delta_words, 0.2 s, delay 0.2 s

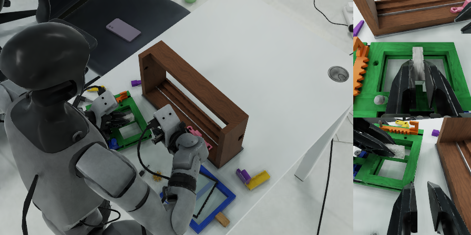R -52 989 616, -53 51 68, 79 0 62, 16. L -140 1001 650, 76 53 38, 45 -1 -89, 13. Camera 1054, 0 84 55, 100 0 0

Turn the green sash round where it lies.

R right 0 open 1 L right 2 up 4 near 1 tipaway 1 tipright 1 close 13
